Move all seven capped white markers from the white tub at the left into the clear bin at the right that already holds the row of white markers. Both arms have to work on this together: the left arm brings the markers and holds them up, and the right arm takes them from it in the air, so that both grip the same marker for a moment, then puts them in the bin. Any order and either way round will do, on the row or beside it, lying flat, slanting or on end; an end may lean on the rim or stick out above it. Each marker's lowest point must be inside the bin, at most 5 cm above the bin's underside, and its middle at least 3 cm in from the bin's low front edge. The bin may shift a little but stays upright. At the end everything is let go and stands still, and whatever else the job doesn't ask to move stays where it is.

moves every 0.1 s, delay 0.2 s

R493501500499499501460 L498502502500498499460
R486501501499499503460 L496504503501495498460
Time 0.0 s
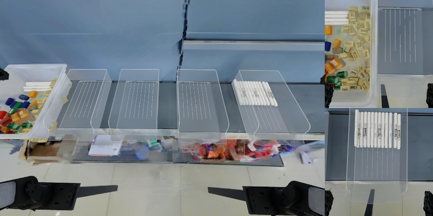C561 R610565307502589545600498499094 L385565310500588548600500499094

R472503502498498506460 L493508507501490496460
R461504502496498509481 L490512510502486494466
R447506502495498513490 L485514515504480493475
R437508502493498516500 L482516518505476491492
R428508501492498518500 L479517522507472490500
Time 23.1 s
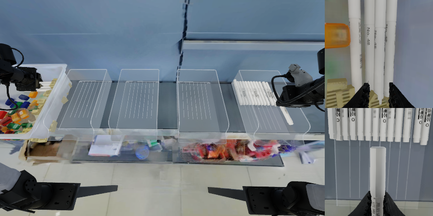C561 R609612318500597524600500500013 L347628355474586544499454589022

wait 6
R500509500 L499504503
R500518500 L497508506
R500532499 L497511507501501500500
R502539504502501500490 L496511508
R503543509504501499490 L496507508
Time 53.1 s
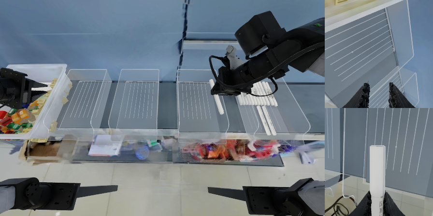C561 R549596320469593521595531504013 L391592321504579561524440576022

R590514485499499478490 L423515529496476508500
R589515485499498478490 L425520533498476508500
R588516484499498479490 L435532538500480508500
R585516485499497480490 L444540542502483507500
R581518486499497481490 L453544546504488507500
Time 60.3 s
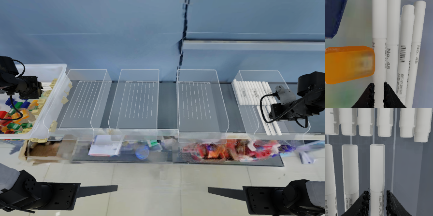C561 R621637317512596524599488499020 L342637352472584547495450586012

R490427501 L507419487502501501500
R479422496 L520406475505504501500
R471424490497502502500 L531403468506506501500
R455438483494502507516 L543414460506509501500
R445449479492502511516 L555433454504512499500
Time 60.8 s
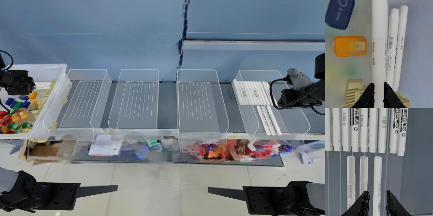C561 R617616322512595529599487502020 L345621347473585545495452587012

R434461477492501515509 L569457453502516497500
R428467477492501518500 L575469457502520496500
R424472479493501521500 L579476462503523496500
R423474481493502522500 L580477466505524496500
R423478484493502523500 L581479469507525496500
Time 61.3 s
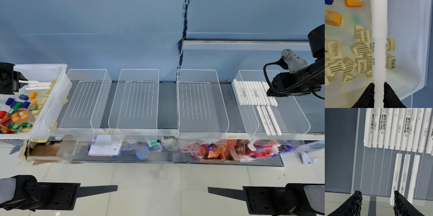C561 R590598320495597525600502510036 L370599332486582555512446584012

R422480486493502523500 L581481471508525496500
R422484489492501523500 L580483473508526496500
R421487490492501523500 L578484474508525495500
R420487492492501524500 L578485475508525495500
R419485496494501524500 L577486476509524494500
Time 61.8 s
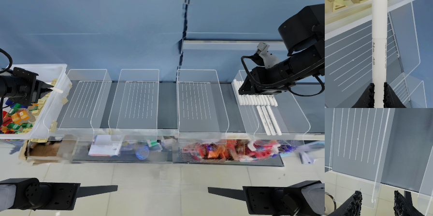C561 R563592316472594520596525514036 L400596323508580560535442573012

R417481502497501525500 L577486478510523493500
R415479505498500526500 L576484482511522492500
R414478506498500526500 L577480485513522490500
R413478508498500526500 L578478488514522489500
R412478508499500525500 L577481490513522489500
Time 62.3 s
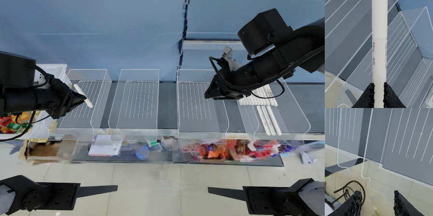C561 R533591312450586510586549516036 L433597313533578554557439554012

R412477508499500525500 L578484491511522490500
R412477509500500523500 L569485494510519490500
R412478511500500521500 L563480496511517489500
R416485513501501516500 L549472501512513488500
R421493514501502512500 L541467503512511488500
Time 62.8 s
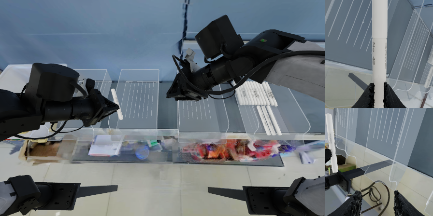C561 R501590312432573504572567516036 L461600305552574543568434532012

R435500513501503508500 L529464506511507489500
R447505513501504506500 L520464507510505490500
R463504513502505505500 L514466507509503491500
R473501513503505504500 L511469506508502492500
R482494512504504504500 L511470506508502492500
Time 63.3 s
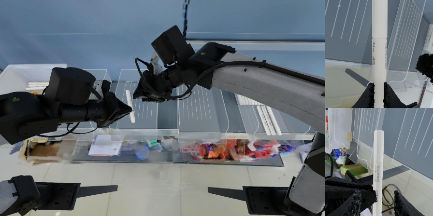C561 R476595313426567501566573516036 L471601304558571540568431523012

R486490512504504504500 L511469506508502492500
R489488510504503505500 L509472505507502493500
R490489509503503504500 L506479502506501495500
R491491509503503504500 L503487500504501497500
R491491508503503503500 L500492499
